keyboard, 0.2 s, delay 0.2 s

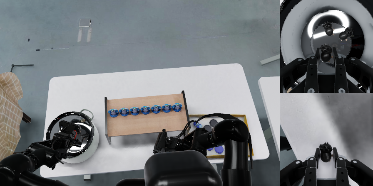R 63 1233 269, -37 91 16, 38 -1 92, 30. L -368 1162 321, -11 92 38, 93 23 -28, 30. Camera 1278, -2 90 44, 100 2 0

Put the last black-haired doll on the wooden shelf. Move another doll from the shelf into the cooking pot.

R> a9 f10 s2 q2 x15 L> a8 f19 w7 i4 q5 j1 x15
